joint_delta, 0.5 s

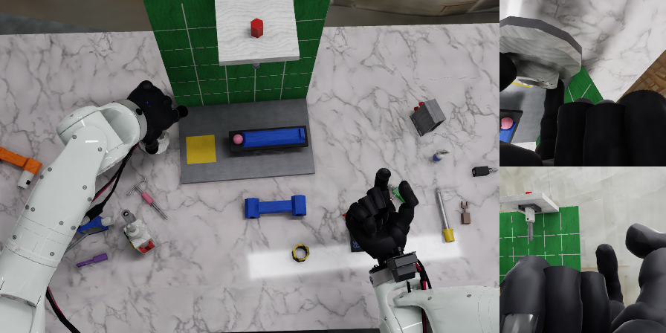R joints -4 -32 -66 -118 -162 -31 76, 395 -269 283, 68 -39 63, -67 -67 31, 19, tips -12 -143 194, -2 -162 187, -30 -137 94, -13 -136 82, 2 -128 80. L joints 54 -62 -53 -79 70 -28 -39, 544 158 127, -24 9 -97, 91 -32 -25, 36, tips -39 143 188, -25 178 183, -29 139 85, -18 136 76, 1 130 70. Camera 165 -24 1124, 29 0 -96, -2 -100 0

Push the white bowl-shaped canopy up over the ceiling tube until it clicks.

R500500500500500500500503t500500500i500500500 L416444612490596444413464t500500500i500501500
